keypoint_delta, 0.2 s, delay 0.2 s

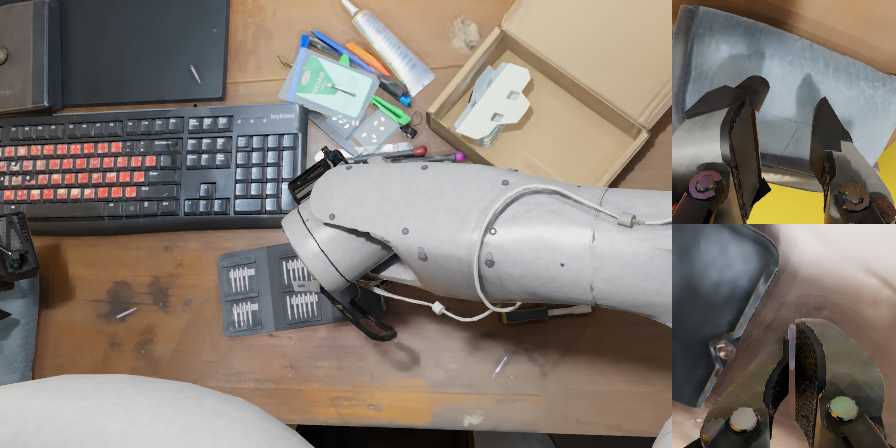R -122 843 112, 0 100 0, 82 0 57, 2. L -584 771 67, 0 100 0, 38 0 -92, 18. Camera 854, -22 96 18, 97 23 0

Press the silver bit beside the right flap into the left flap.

R496485500505500500496500497 L500500500502500496498500505
